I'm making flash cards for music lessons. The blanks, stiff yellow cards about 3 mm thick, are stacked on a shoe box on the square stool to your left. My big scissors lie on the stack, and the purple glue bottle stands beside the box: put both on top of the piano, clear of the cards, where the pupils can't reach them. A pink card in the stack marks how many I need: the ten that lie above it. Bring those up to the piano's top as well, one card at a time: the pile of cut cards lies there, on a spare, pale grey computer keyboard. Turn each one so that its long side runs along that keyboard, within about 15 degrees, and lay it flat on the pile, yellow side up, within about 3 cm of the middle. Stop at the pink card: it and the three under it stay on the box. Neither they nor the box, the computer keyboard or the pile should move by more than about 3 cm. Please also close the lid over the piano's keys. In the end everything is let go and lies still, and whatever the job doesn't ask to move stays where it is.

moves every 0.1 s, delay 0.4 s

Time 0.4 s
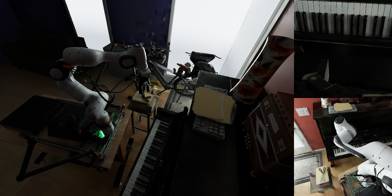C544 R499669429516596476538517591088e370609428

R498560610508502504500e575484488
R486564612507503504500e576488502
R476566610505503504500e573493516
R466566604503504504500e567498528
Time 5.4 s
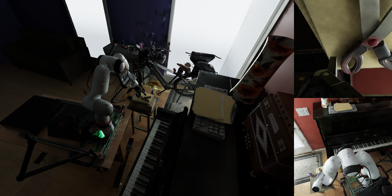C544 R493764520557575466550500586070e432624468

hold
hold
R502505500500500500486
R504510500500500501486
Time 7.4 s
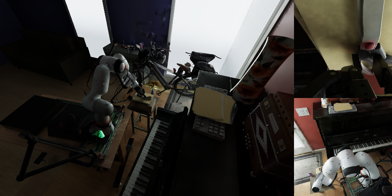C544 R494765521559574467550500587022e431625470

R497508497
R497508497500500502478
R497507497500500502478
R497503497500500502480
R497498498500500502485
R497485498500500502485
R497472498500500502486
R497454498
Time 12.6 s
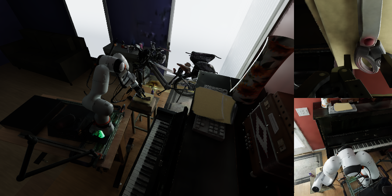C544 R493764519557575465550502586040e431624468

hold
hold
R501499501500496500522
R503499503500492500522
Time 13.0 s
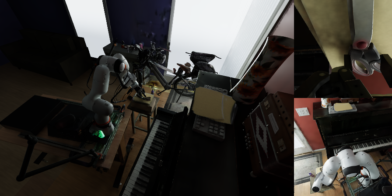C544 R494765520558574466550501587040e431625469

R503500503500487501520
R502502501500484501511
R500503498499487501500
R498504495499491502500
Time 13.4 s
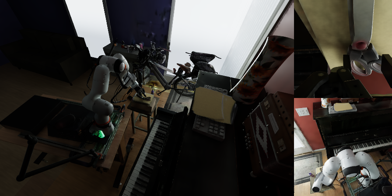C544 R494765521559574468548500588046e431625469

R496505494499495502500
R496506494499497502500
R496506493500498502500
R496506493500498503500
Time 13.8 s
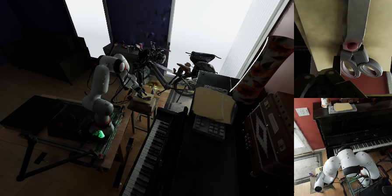C544 R496765524564573476536499593062e431625469

R496506493
R496505493
R497505493
R497505493
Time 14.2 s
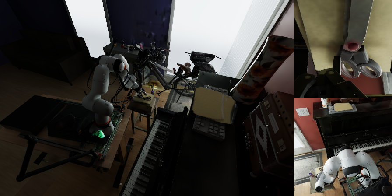C544 R496765524565573478533500594062e431624469

R496505493
R496505493
R496505493
R496505493
R496505493
R496505493
R496505493
R496505493
R496505493
R496502492
R496498491
R493498490
R490498489
R490498489
R491499489
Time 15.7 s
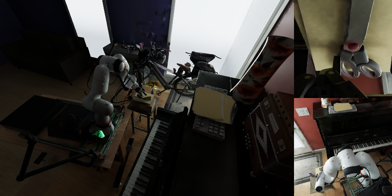C544 R496765524565573478533500594062e431624469

R493498491
R495499492
R495499493
R496499494500500501491
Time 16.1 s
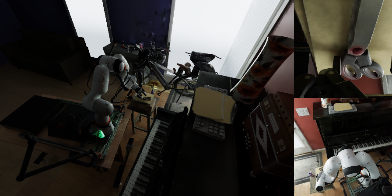C544 R495766523564574478532500595062e431624469

R496500494500500500491
R496499494500500500493
R496499494
R496499494
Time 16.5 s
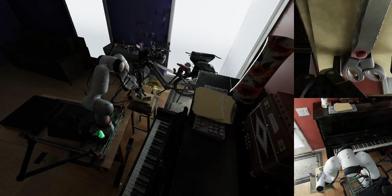C544 R495767522563574478532500595061e431624469

R497499494
R497499495
R497498495
R497498495
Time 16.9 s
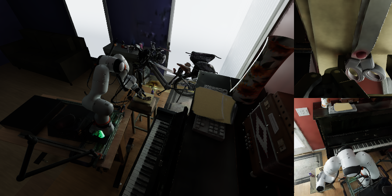C544 R494767522564574478532500595053e431624469

R498498496
R499498498
hold
hold
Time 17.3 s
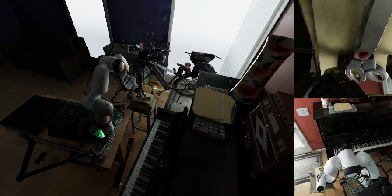C544 R494767522564574478532500595053e431624468

R501499502
R501499502
hold
hold
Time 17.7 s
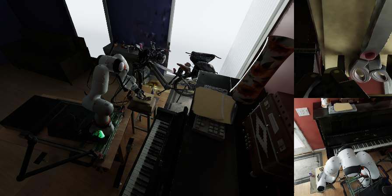C544 R493767521563574478532501595053e431623468

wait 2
R501500501500500501486
R501500501500500501486
R501500500500500500475
R501500500500500500485
R501500500500500500487
R501500500500500500492
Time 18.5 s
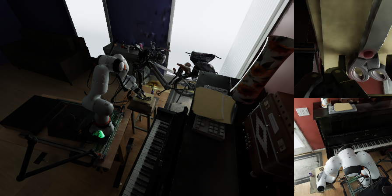C544 R493767521563574478532500595047e431623468

R501500500500500500492
R501500500500500500492
hold
hold
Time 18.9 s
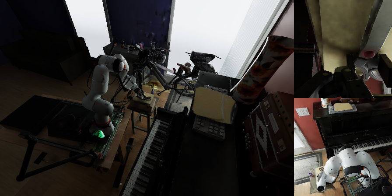C544 R494767521563574479532500595034e431623467

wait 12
R500499500
R500495500
R500490500
R500477500
R499466499
R498452497
R495443493
R493435490498502501490
R492432487497502501490
R491451486497502501490
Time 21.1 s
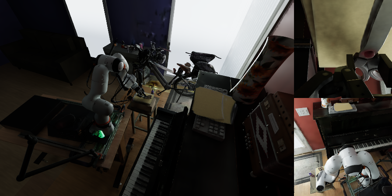C544 R495761523564574481531499595034e430621465

R490471485497502501490
R490490485497503501490
R491499486496503501490
R492502488496503501490
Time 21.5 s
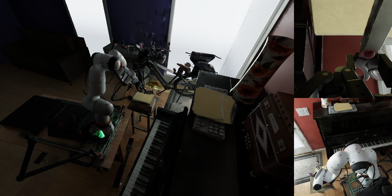C544 R496744525564574482530498595034e426613457

R493501490497503501490
R494500493498502501490
R497498496
R499498497
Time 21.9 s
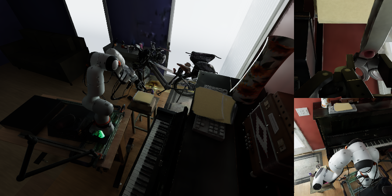C544 R495739523564574481530498595034e424610452

R500497498
R500498499
hold
hold
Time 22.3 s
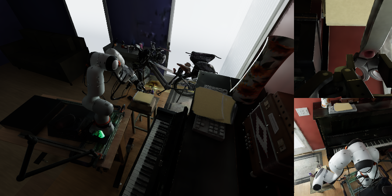C544 R494740521563574478532500595034e424610452

hold
hold
hold
R506483484500502500490
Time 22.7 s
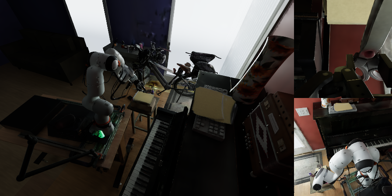C544 R494739521563574478532500595034e424610451

R512465468500505499490
R516449454500506499490
R518440447500507499490
R517437444500507499490
R515438443500507499490
R514440444500507499490
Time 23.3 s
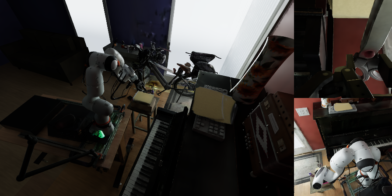C544 R496735517563574476535501594034e423608448

R514442444501507499490
R514443445501507499490
R515443445501507499490
R515443446501507499490
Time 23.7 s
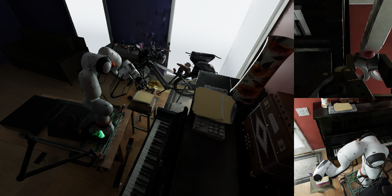C544 R502716501562573470543502590034e417602432

R516443447501507499490
R516444447501507499490
R517445446501507500490
R518447445501508500490
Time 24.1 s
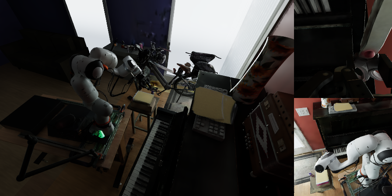C544 R507698484560571464550501586034e410600416

R519448444501509500490
R520449444501510500490
R521450444502511500490
R522451443502511500490
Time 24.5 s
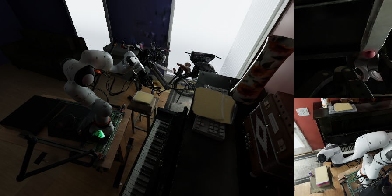C544 R512681467558571459557501582034e402601404

R523451443502511500490
R524451442501512500490
R525451442501512500490
R526451442501512500490
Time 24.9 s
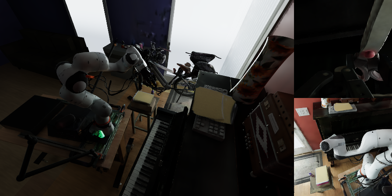C544 R516666448553571453565501576034e396603396

R527451442501512500490
R528450441500512500490
R528449441500512500490
R529449441499513500490
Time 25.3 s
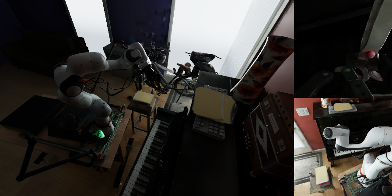C544 R521653429547571448574500567034e392604393

R531449441499513500490
R533449441499514500490
R534449440498514501490
R535449440498514501490
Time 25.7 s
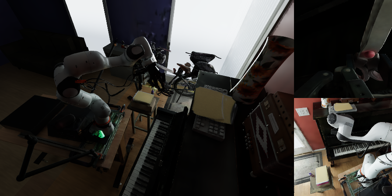C544 R525639410541573444581499558034e392604393

R535449440498514501490
R535450440498514501490
R535450438498514501490
R533459443497512500490
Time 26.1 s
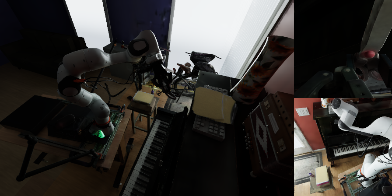C544 R529625391534573441587499549034e395603396

R531467449497510500490
R530474454496508500490
R528479467496506499490
R528484465496504499490
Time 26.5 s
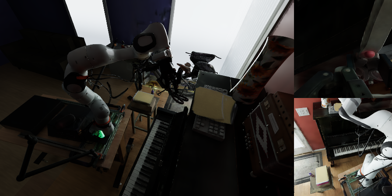C544 R535613371526574438592499539034e404601401

R529489462495503498490
R530492455495502498490
R527492461495502498490
R526494460495502498490
